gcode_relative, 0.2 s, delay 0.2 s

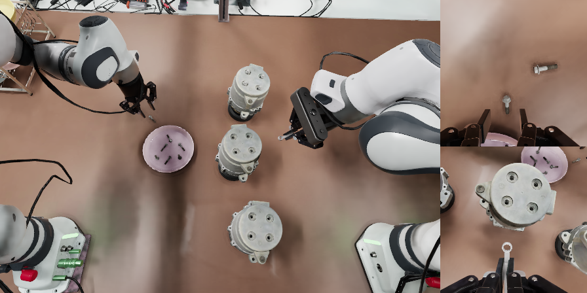R 280 -179 230, 2 37 -93, 93 33 15, 7. L 449 283 51, -15 -14 -98, 72 -69 -1, 41. Camera -2 20 838, 37 -1 -93, 2 -100 2

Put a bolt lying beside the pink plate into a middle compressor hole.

T1 G91 G1 X0.3 Y-0.3 Z0.1 A0.0 B0.0 C0.0 S0.0
T2 G91 G1 X0.2 Y-0.5 Z0.7 A0.0 B0.0 C0.0 S41.4
